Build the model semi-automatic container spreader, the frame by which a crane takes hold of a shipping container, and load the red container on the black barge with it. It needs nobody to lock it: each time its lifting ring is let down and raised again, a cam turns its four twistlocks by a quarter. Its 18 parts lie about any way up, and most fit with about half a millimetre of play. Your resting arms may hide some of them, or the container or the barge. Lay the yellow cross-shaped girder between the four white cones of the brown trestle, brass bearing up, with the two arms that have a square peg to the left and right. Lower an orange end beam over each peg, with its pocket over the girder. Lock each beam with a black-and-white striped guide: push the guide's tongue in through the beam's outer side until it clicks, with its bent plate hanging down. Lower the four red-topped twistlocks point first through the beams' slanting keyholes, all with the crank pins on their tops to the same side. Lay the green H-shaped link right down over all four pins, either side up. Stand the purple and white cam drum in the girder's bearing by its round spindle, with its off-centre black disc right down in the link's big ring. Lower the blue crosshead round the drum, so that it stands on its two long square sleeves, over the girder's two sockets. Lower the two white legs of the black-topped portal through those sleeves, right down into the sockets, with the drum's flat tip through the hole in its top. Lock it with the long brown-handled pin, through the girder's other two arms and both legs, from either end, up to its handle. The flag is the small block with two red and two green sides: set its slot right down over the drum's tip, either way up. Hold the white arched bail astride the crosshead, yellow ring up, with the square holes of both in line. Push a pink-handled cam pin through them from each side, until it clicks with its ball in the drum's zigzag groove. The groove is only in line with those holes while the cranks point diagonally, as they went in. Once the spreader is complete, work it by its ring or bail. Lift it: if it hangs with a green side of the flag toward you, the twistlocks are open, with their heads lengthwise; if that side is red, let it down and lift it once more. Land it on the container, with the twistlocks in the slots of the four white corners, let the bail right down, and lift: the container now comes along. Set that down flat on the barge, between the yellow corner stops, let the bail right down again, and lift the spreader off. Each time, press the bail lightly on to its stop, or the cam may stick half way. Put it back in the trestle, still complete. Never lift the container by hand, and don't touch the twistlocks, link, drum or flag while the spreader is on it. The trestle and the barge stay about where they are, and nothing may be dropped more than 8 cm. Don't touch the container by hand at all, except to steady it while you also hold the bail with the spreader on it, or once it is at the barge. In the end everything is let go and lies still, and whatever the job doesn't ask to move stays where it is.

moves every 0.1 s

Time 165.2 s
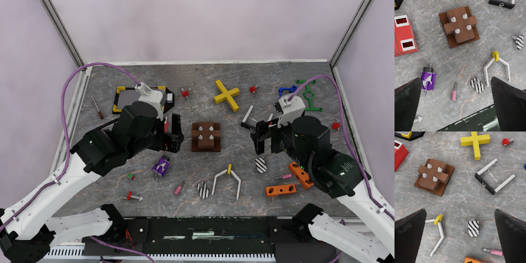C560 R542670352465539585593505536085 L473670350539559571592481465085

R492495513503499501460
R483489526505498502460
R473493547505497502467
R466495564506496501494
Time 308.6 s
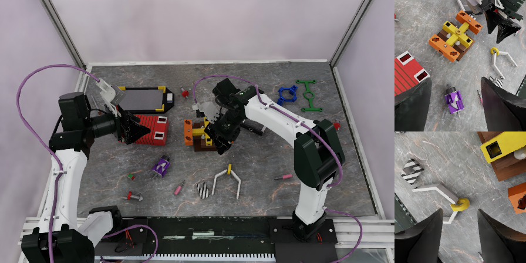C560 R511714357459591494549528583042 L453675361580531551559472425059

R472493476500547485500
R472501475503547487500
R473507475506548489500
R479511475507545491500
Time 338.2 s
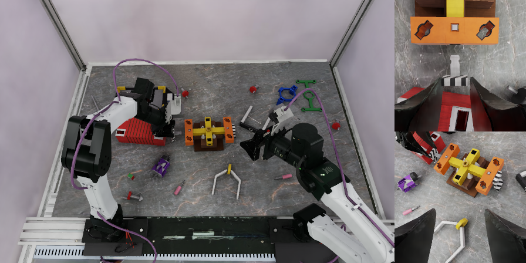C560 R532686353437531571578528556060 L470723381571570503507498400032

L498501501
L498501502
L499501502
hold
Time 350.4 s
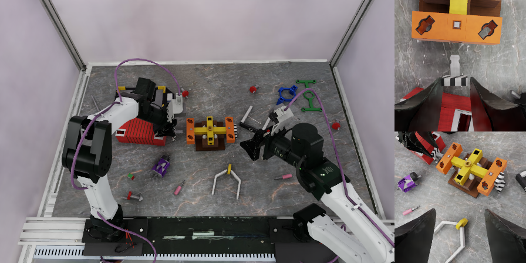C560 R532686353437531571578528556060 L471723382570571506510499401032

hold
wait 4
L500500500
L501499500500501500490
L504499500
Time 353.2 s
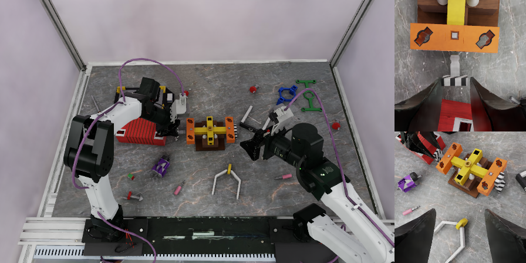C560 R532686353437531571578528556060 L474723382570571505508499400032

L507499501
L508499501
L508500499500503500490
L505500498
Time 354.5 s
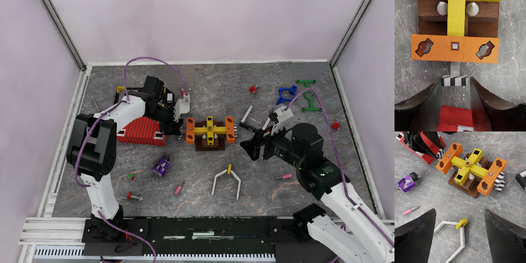C560 R532686353437531571578528556060 L477723383571571504505500400032

L500500498
L500500498
L500500498
L503500499
L506500501501502500490
L509501501
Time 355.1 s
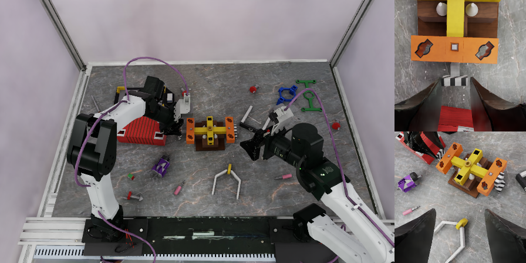C560 R532686353437531571578528556060 L477723383571571504505500400032

L511501500501503500490
L510501500
L510501501500502500490
L508501502500502500490
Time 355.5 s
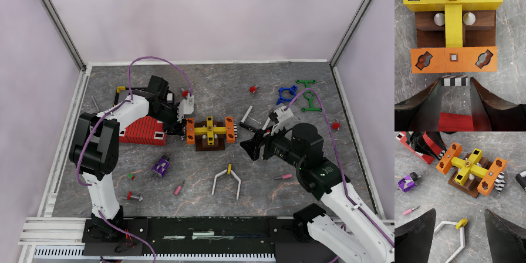C560 R532686353437531571578528556060 L480723383571571501501501400032

L508501502
L506501501
L503501501
L502501501
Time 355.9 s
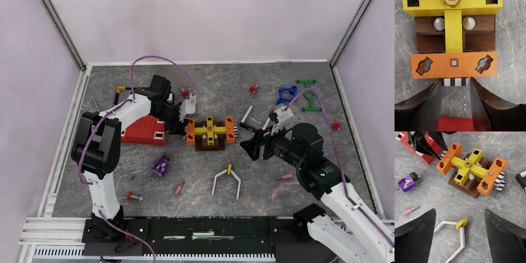C560 R532686353437531571578528556060 L482723383571571501500500400032

L502501501
L502501501
L501501501
L501501501
L501501501
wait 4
R501507499499496493460 L500501501500500500533
R502513499499492486460 L500501500500500500533
R503520504498485478465 L500500500500500500528
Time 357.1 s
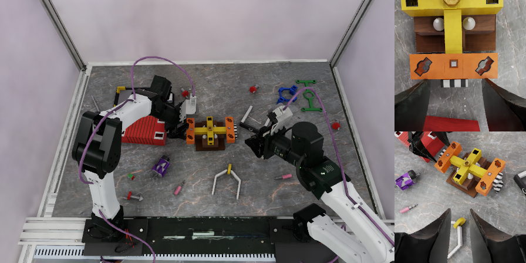C560 R532686354437534570577523559020 L482724383570571500500500400062

R503526509498480473492 L500498500
R503534515497472470500 L493494501501499500500
R503538516496466469500 L486491502502497499500
R503539519497461473500 L475481506506492499500
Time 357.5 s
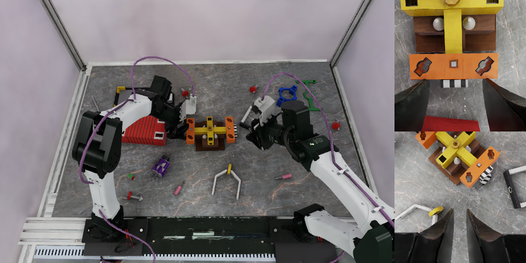C560 R534696363437555554568507573014 L482724383570571500501500400063

R503535519498458478500 L465471510509488499500
R503536519499457486500 L471448500517482501500
R502538519498457491500 L484429491523478504500
R502540519499459498500 L503423469526471502500
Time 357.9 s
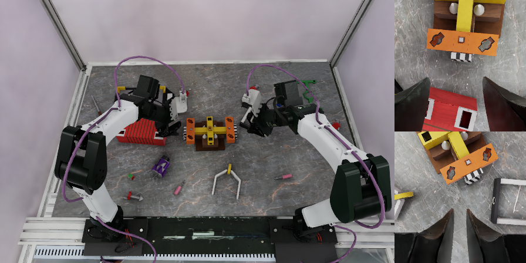C560 R536707375433568530540499592014 L475711381568570521514515402063

R501540521499461504500 L516424456527466497500
R497540524503467508500 L512438447523462486500
R493538528506472511500 L503447449520459477500
R486532511503480510500 L492458460515461471500
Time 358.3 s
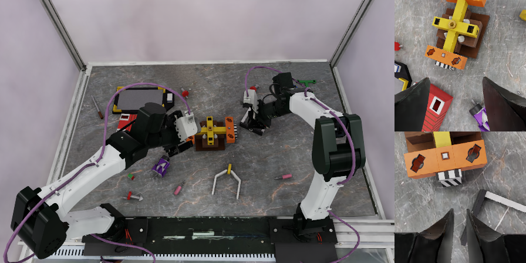C560 R538720386427567513516498599014 L483694361567557547533534412063

R481525497498486508500 L488463468511465467500
R483511488497491507500 L486476479506474473500
R487502489498495506500 L485489485503480480500
R488499489498496505500 L487496496501485488500
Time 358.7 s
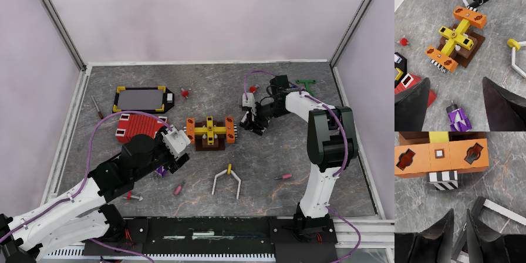C560 R537727388424564508508497600014 L482686348567535565559528424063

R489499489497496505500 L490501502500489493500
R490500486496496504500 L492500507501491496500
R490500486495496504500 L492499508501492497500
R492501486495497503500 L493499508502493497500
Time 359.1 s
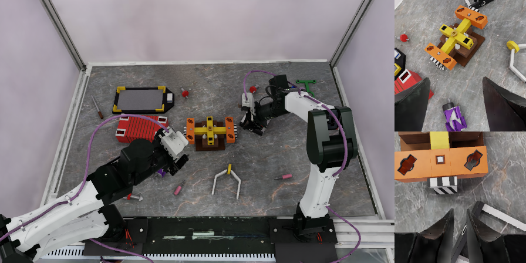C560 R535726388422562507506496600014 L481686347566534568562526426063

R495502488495498502500 L494499507502494498500
R499503490495499501500 L495499505501496498500
R501503493496500500500 L496498504501497498500
R501504495 L497497503
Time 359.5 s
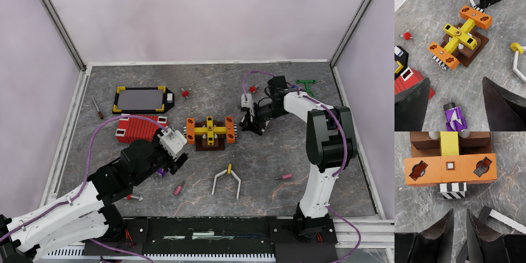C560 R534725386421561504504499600014 L480687348564532570565526429063

R502504497 L498498502
R501503499
R501503499
R501502500
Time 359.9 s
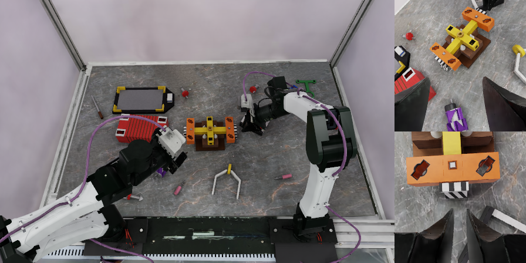C560 R534726385421561503504500600014 L480686349563531571566525430063

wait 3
R496501500500499500500
R492501499500497500500
R488501500501496500500
R485499501501496500500
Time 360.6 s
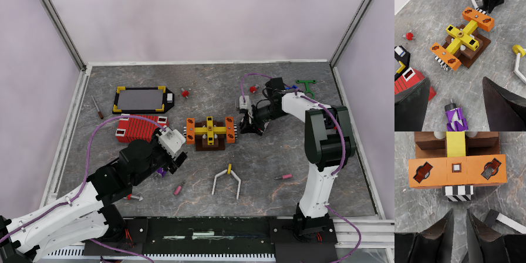C560 R532728384421561500502502600014 L480686349563531571567525430063

R487496503503496501500
R489494506503497501500
R491492508504498501500
R491492509504498501500
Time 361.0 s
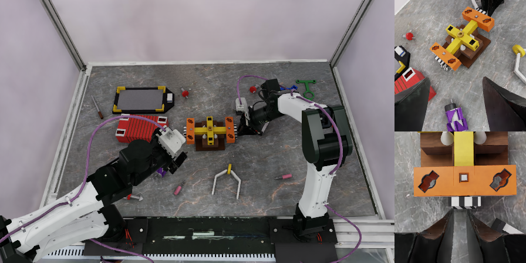C560 R530729383421561498500503600014 L480686349563531571567525430063

R490491510505498501500
R490490510505498501500
R490490511505498501500
R490490511505498501500
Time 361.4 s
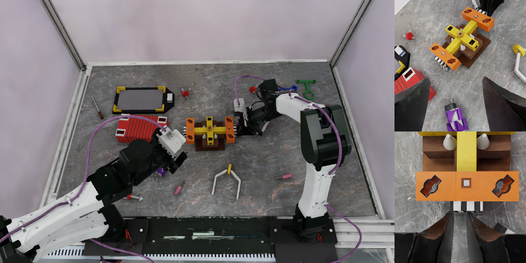C560 R528729382421561496498503600014 L480686349563531571566525430063

R489490512505497501500
R489490511505497501500
R495490511505499501500
R499490511505500501500
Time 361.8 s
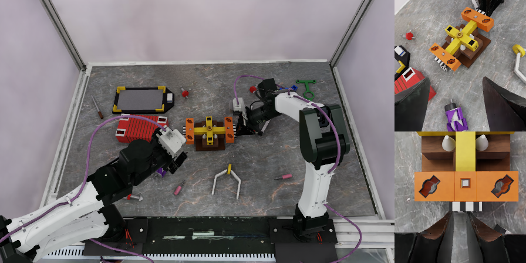C560 R528729383421562496498504600014 L480686349563531571566525430063

R502490511505501501500
R505490511505502501500
R506490511505502501500
R507490510505502501500
R509490510505503501500
R511490510505504501500
R510490509505503501500
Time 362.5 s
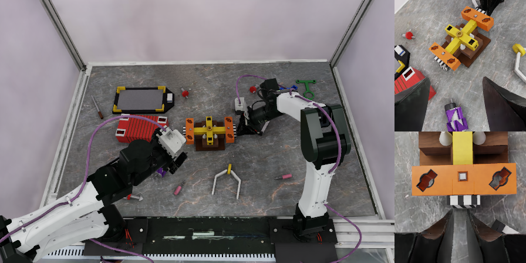C560 R529729383421562497499505600014 L480686349563532571566525430063

R507489508505502501500
R505487509506502501500
R503487509506501501500
R503487508506501501500
R503487509506501501500
R503487509506501501500
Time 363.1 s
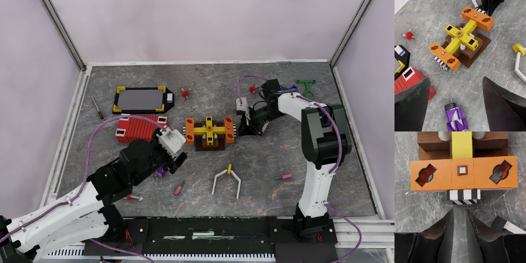C560 R531730383421562497501505600014 L480686349563532571566525430063

R502487508506501501500
R501488507505501501500
R500492505504500501500
R500498502
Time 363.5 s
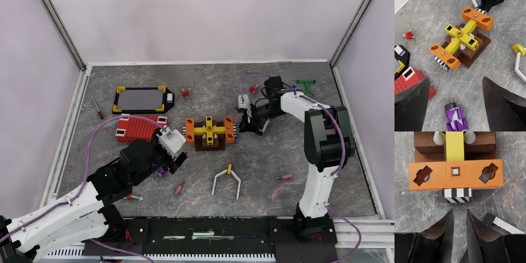C560 R531726385421561501502500600014 L480686349563532571566525430063

R500502500
R500502500
R499503500
R499503500
R499502499
R499502499
R499502500
R500502500
R499502500
R500502500
R493502497500498500500
R488502496500496500500
R487502496500496500500
R487502496500496500500
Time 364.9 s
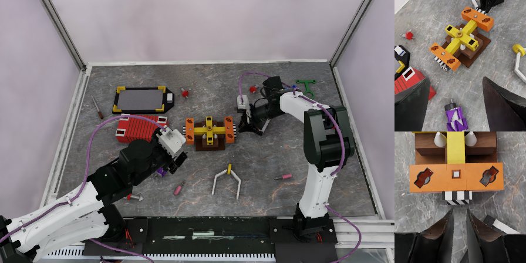C560 R530726385421561500500499600014 L480686349563531571566525430063

R487501498500496500500
R488501499501497500500
R488500501501497500500
R487499502501497500500
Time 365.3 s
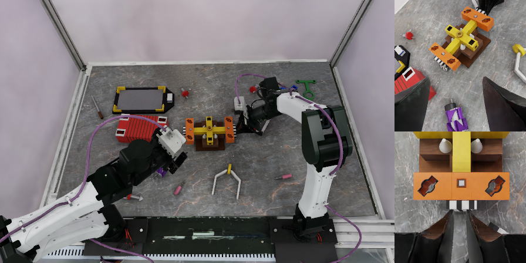C560 R528727384421561498498499600014 L480686349563531571566525430063

R487499502501497500500
R486498502501496500500
R484498502502496500500
R483498501502496500500
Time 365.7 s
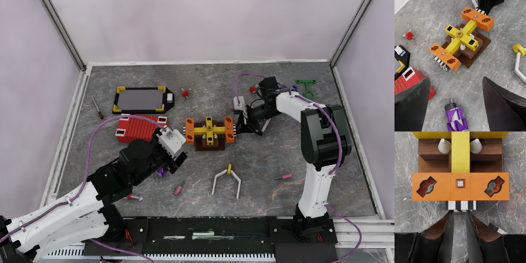C560 R528727384421561498497500600014 L480686349563531571566525430063

R483498501502495501500
R483497501502496501500
R483497501502496501500
R483497500502496501500
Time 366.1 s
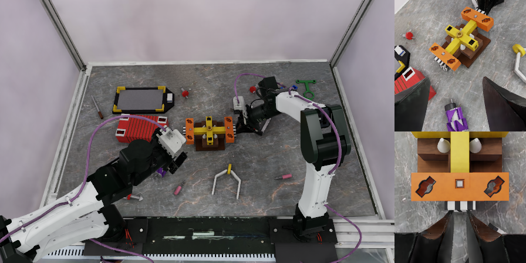C560 R528727384421562498497500600014 L480686349563531571566525430063

R483497500502496501500
R483497500502496501500
R484497500502496501500
R488496500501497502500
